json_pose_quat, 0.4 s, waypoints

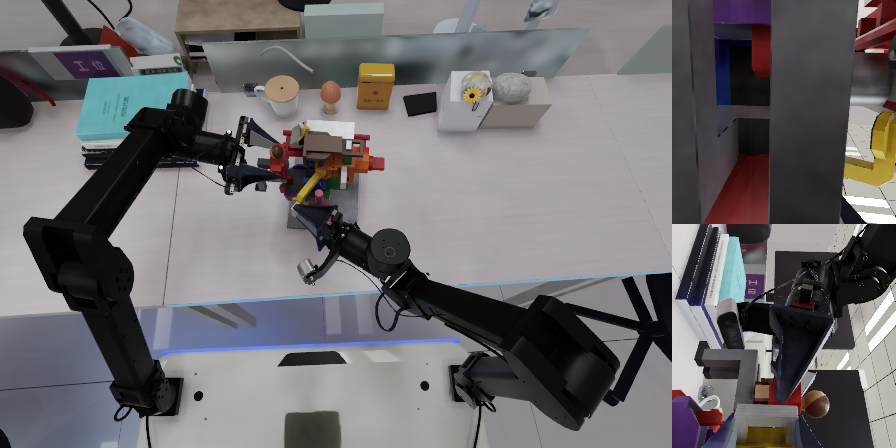R 304 18 209, 56 83 1, 1 -2 100, 30. L 409 63 221, -10 -96 -26, 99 -10 -1, 62. Camera 32 -29 793, 39 -3 -92, -4 -100 1
{"right": {"position": [0.304, 0.018, 0.209], "rotation": [0.202, 0.214, 0.669, 0.683], "gripper": 0.030}, "left": {"position": [0.409, 0.063, 0.221], "rotation": [0.405, 0.588, 0.534, -0.452], "gripper": 0.062}}

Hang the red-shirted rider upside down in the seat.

{"right": {"position": [0.304, 0.018, 0.210], "gripper": 0.000}, "left": {"position": [0.408, 0.050, 0.219], "rotation": [0.407, 0.588, 0.533, -0.453], "gripper": 0.020}}
